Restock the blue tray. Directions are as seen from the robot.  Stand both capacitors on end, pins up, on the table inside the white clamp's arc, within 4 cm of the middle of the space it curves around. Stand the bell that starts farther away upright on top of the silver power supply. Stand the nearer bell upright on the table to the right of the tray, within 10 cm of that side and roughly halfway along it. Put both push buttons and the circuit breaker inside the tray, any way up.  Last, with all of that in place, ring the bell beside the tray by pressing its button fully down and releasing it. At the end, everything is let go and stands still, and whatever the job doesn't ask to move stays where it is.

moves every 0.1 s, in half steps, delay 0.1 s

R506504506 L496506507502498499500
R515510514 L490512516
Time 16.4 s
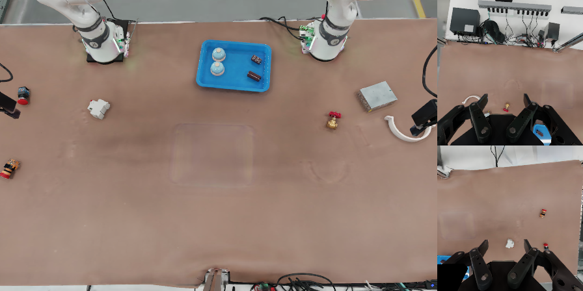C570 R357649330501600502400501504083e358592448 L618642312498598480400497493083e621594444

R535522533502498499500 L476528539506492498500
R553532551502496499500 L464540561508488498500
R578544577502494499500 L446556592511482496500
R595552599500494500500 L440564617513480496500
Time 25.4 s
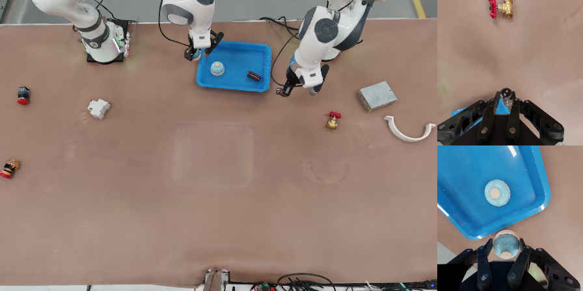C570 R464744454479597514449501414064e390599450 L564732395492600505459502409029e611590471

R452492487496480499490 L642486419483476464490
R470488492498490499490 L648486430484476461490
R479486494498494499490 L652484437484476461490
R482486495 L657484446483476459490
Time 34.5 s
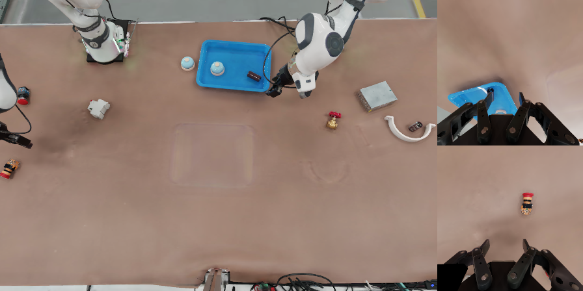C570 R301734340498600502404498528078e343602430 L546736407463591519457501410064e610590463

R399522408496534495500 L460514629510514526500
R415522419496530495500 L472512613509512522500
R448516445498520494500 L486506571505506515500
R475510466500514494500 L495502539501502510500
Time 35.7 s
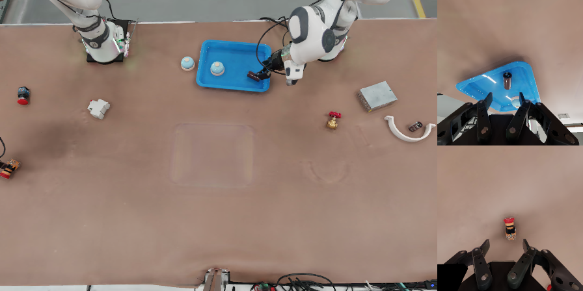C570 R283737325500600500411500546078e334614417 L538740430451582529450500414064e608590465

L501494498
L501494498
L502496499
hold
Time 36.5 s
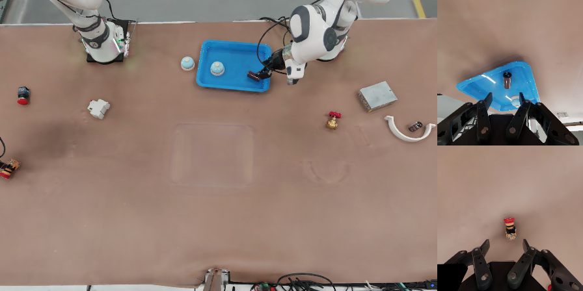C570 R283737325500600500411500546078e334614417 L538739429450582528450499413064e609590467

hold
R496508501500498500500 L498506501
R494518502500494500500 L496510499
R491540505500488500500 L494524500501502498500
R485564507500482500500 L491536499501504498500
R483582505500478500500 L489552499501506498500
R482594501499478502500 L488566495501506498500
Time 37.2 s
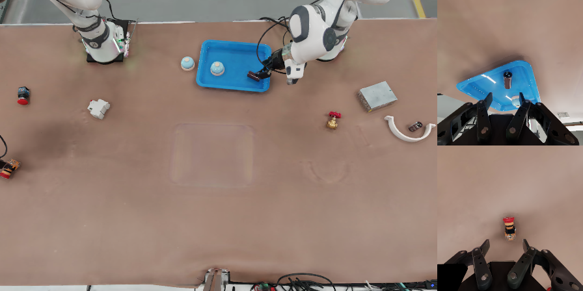C570 R282741326501600501410501543078e333615416 L538740430450582529449499414064e608590466

R485586498499484502500 L485570492
R488572495499488502500 L482572489
R491548492497492503500 L482566489
R492530488497492503500 L484562488
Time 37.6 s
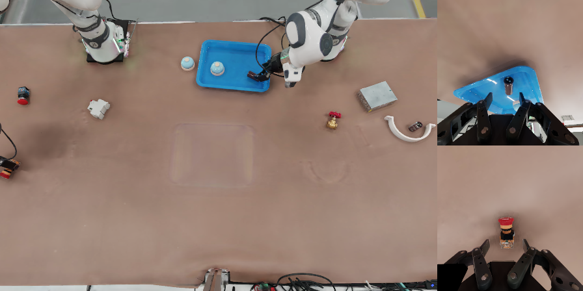C570 R281753328501600502407501538078e330620412 L538746431451582530448499415064e605592457

R493516490496494501500 L486554488
R493508490496494501500 L490548486
R491504492496494501500 L492538488
R491504492497494503500 L494530487
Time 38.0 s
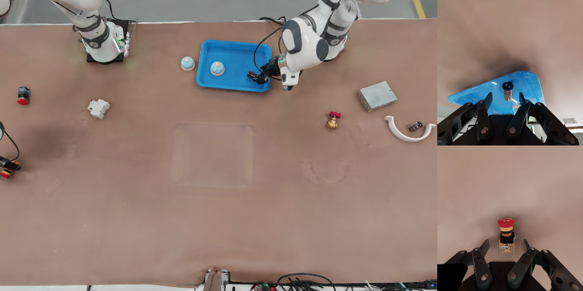C570 R281756327501600501407501537078e330622411 L537751431451582530447500415064e603594450

R494506494499494502460 L494526487
R494506494499494502460 L496524487
R496506495499496502460 L496522487
R496506495499498502460 L496524489
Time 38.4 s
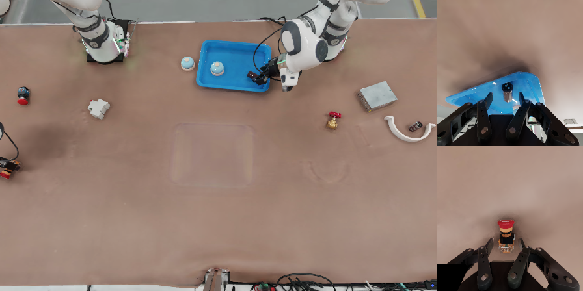C570 R281756327501600501407501536055e329622411 L537751431451582530447500415064e602595448

R497504497498498501460 L495522491
R498502499500500500463 L497520497
R498502499500500500464 L498514501
R498502499500500500464 L500506500
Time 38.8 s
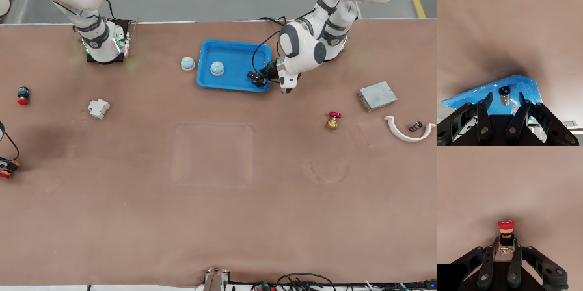C570 R280756326500600500406500535036e329622411 L536754429451582530447500415064e601596445

R498502499500500500464
R500502500 L501494502
L502494501
L502494501
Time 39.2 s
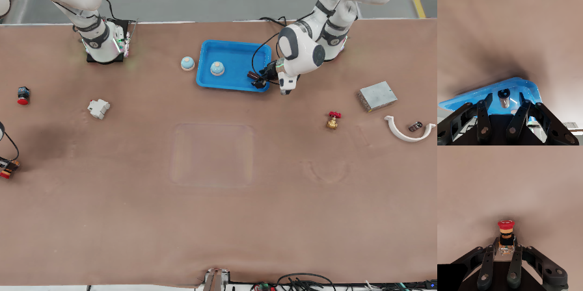C570 R280756326500600500406500535036e329622411 L536755429451582531448501415064e600597443

L502494501
L502494501498502501460
L502492501498502501460
R500502500 L502492501498500501460
L503492503498500501460
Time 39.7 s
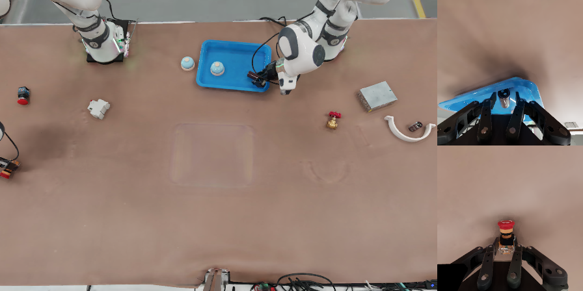C570 R280756326500600500406500535036e329622411 L536755429451582531447501415038e600597443

L503494503500500500469
L504496505500500500470
R501496502 L504496507500500500470
R501490504 L502498506500500500470
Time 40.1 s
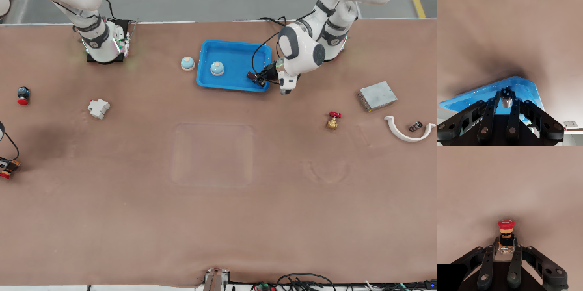C570 R280756326500600500406500535036e329622411 L536754429451582530447500415030e600596444

R502468506 L504492505
R505444509 L504486505
R515416516 L506464505499500496490
R531392526 L504444507
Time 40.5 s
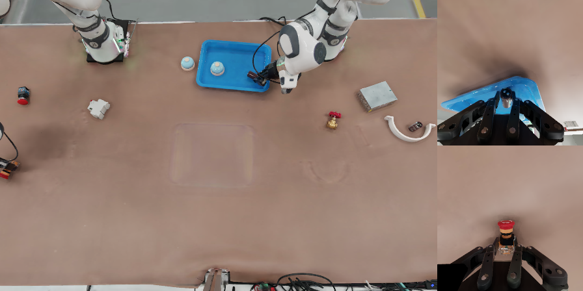C570 R280755325500600499406500535036e330621412 L537754429452582529447499415030e601595446

R562388544 L507420496497498490490
R590392560 L512404486496498487490
R625416581504504499490 L518402457492494481490
R651436596506506500490 L521408433489490478490
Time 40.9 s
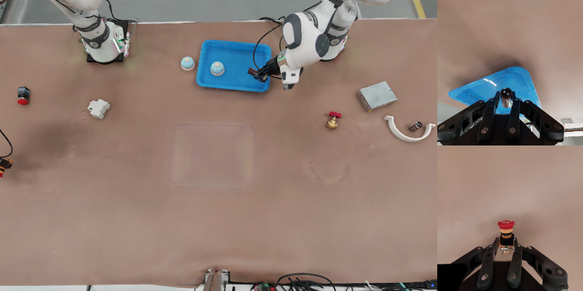C570 R286743326500600498406501533036e334614417 L537744427454584527448499415030e605592458

R665452608504508501490 L534428400487484472490
R668462612503506503490 L545446373487478471490
R667466614501506504490 L568462360488474468490
R663466617501504504490 L581472354489470466490
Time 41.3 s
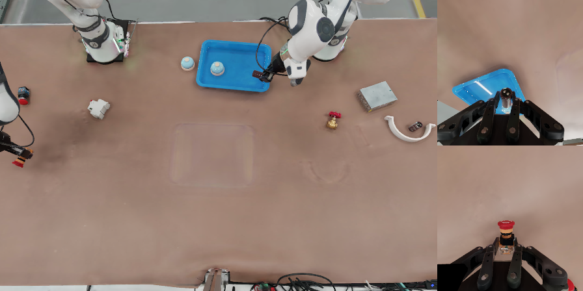C570 R309739335502600499407502536036e343604426 L542732414464592516455498411030e611590472

R661466616501504504490 L601476365491468463490
R658466615502504506490 L616476374490468461490
R656468613500504506490 L633476394490468461490
R655470609500504506490 L648474409492468459490
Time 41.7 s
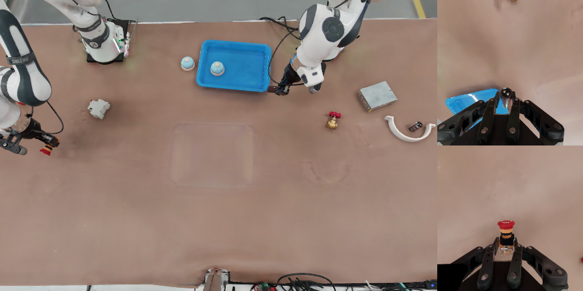C570 R334737346503600500407502537036e351597436 L557729395481598505469499405030e611590473

R653472610499504504490 L659474424493468458490
R648474609499504504490 L666476433493468456490
R646476608498504507490 L670478446494468454490
R643476607498504507490 L673482456494468454490
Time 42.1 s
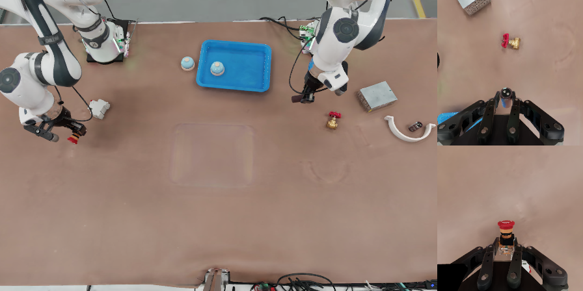C570 R359736358503600501408502539036e358593446 L581726385500600500484500401030e610590476

R643478605497504505490 L674486468496466453490
R640480603497504505490 L678488475498466453490
R638482602497506505490 L681492482500468452490
R637484600497506503490 L679494485502468451490
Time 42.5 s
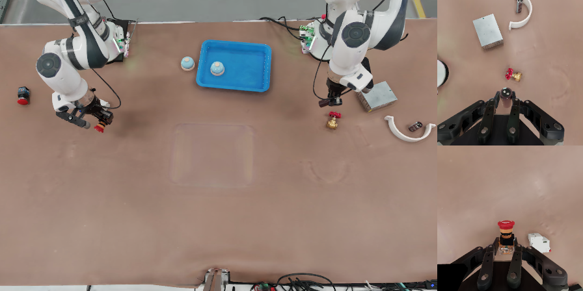C570 R384735369502600502408501539036e363591454 L607724381523597501502501400030e608590476

R637486598497506503490 L677498477504468451490
R634488597497506503490 L670500469506468452490
R631488594497506503490 L661508446509466453490
R631490592497506503490 L652518424512466459490
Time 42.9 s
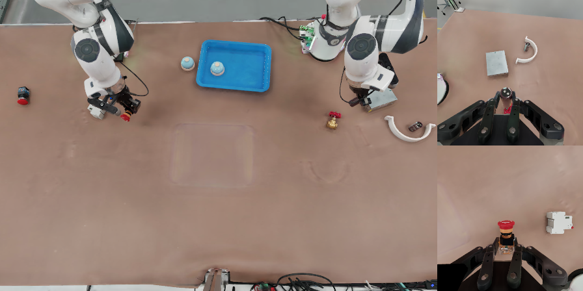C570 R409734382502600502408501540036e367591459 L636722383548587508519499402030e607590471

R629490588497508503490 L643532400515464462490
R634492582497508503490 L641548386517464466490
R635498578497506505490 L633562380516464470490
R636504575499506504490 L631574382515464473490
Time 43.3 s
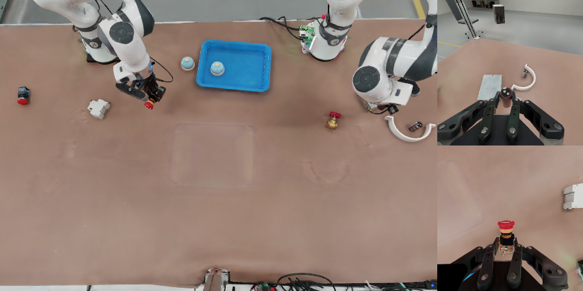C570 R432733394503600500409502542036e371591461 L659720376567571524534499406030e620592450

R637510571500506506490 L617576397514468477490
R636514569500504506490 L604570410512474478490
R636516569502504508490 L569554431507484483490
R638516569502504508490 L541536448503492489490
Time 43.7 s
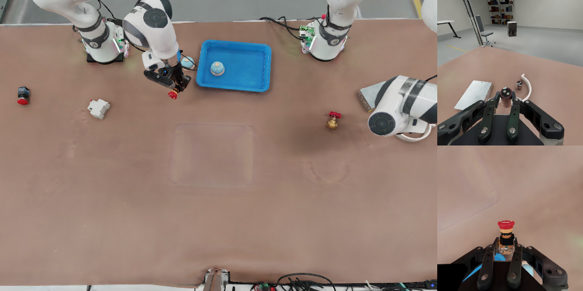C570 R455733406503600499410503544036e377593455 L675727366569560540549502413030e638604428

R638514569500504508490 L522522462500498492490
R639514566499504509490 L518510469498502492490e501520475
R641514566498504507490 L519508473498502492490e498516480
R643514563498504507490 L520512477498502494490
